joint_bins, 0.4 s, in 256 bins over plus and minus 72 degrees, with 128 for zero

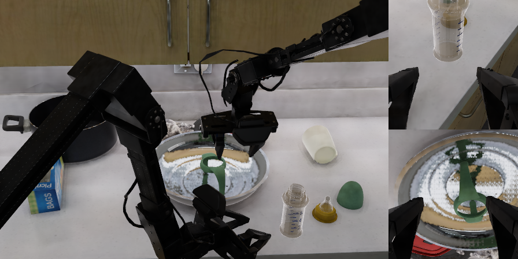R joints 26 33 -2 -7 47 -156, 479 -89 168, 21 1 -98, -9 100 -1, 60. L joints -46 56 22 10 -66 0, 352 -119 72, 56 -79 -25, -82 -57 0, 56. Camera -293 24 670, 87 -3 -49, -3 -100 0

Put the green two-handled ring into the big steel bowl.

128 128 128 128 128 128 237 128 128 128 128 128 128 223
